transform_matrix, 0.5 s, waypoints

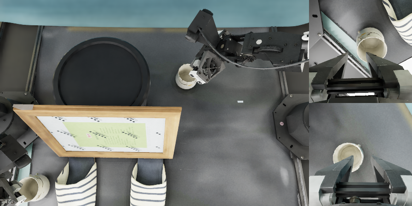R 180 -114 105, 30 42 -86, 85 -52 4, 31. L -171 371 103, 4 4 -100, -63 -77 -6, 32. Camera -128 -2 681, 29 2 -96, 1 -100 -1
right matrix: 0.431 0.852 0.299 0.180 0.742 -0.523 0.419 -0.114 0.513 0.041 -0.857 0.105; gripper: 0.031
left matrix: 0.774 -0.632 0.043 -0.171 -0.633 -0.773 0.039 0.371 0.009 -0.057 -0.998 0.103; gripper: 0.032

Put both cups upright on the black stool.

right matrix: 0.434 0.852 0.292 0.181 0.751 -0.522 0.406 -0.112 0.498 0.043 -0.866 0.055; gripper: 0.026
left matrix: 0.773 -0.631 0.062 -0.168 -0.634 -0.772 0.049 0.377 0.017 -0.077 -0.997 0.058; gripper: 0.028
